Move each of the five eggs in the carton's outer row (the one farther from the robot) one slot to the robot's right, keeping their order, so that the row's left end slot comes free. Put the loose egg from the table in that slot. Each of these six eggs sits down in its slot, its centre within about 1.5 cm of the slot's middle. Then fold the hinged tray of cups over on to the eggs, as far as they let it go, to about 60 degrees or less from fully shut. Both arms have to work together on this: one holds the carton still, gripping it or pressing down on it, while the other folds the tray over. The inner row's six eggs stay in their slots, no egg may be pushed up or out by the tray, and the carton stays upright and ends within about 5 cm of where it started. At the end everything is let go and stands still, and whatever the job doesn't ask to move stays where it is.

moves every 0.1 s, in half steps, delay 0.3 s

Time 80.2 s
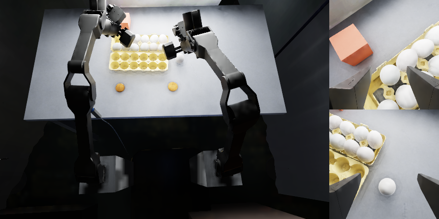C572 R514685383476580554591500541079 L452692404537578550577504437047

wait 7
R500500500501502501500
R501500504500506506500
R502502510499512513500
R504500515499518518500
R506502517498522523500
R505504518496526527500
R509504522496530533500
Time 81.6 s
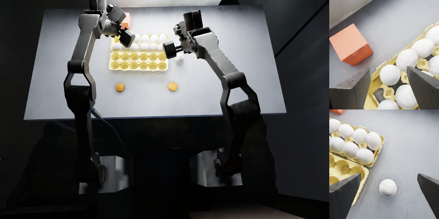C572 R514686385474579556593505536079 L452692404537578550577504437047

R510502527496532538500
R510502527495532540500
R512500528492534543500
R513500527492536545500
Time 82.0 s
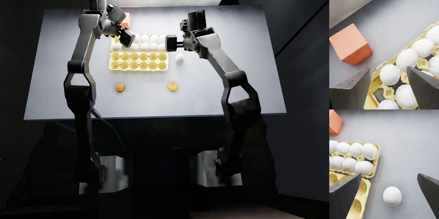C572 R515686389470575560595524518079 L452692404537578550577504437047

R515500528492536545500
R519502527491534547500
R517500525491532547500
R517500522488530547500
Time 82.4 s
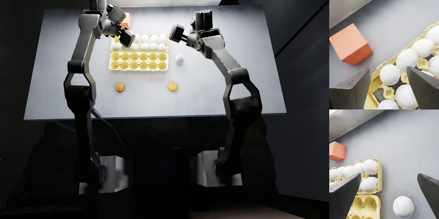C572 R518686394464568565585552493079 L452692404537578550577504437047

R516498521489528545500
R519496521491526544500
R519498518491524541500
R516500515491520538500
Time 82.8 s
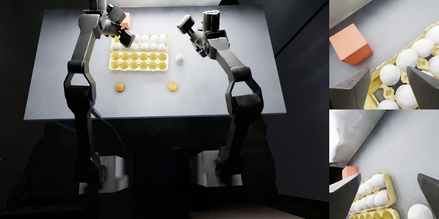C572 R521686400459560569561574472079 L452692404537578550577504437047

R513498513492518534500
R513498510492514528500
R513500507493512521500
R509500506496508516500
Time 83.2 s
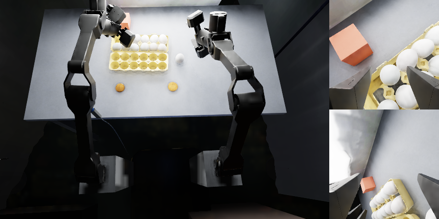C572 R525685403456552573533585459079 L452692404537578550577504437047

R506498506499506510500
hold
hold
hold
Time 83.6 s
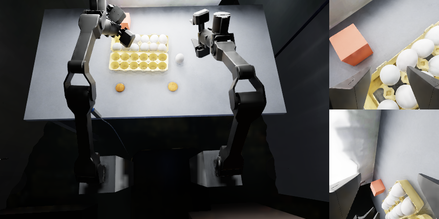C572 R527685405454549575518587454079 L452692404537578550577504437047

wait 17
L531500494500506500500
L606500477501526499500
L699498447504550499500
L756494414506568500500
